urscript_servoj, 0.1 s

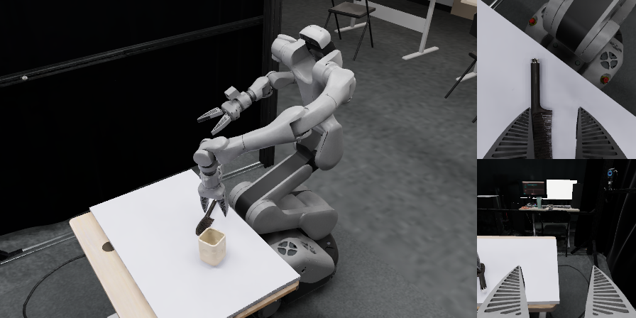R joints -143 3 9 -167 5 -24 6, 214 -261 244, 94 0 -35, 0 -100 1, 119. L joints -17 28 112 -65 -13 -16 -70, 378 103 75, -14 -11 -98, -64 77 0, 78. Base. Camera 1057 1361 1309, -44 -70 -56, -85 53 0
servoj([-2.4948, 0.0574, 0.1593, -2.9095, 0.0906, -0.4245, 0.1051]) # right
rq_move(2) # right
servoj([-0.3007, 0.4832, 1.9515, -1.1368, -0.2242, -0.2868, -1.2270]) # left
rq_move(89) # left
set_base([0.000, 0.000, 0.0000])

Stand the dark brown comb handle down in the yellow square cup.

servoj([-0.3214, 0.4199, 1.9891, -1.0792, -0.2636, -0.2962, -1.2149]) # left
rq_move(88) # left
set_base([0.000, 0.000, -0.0006])
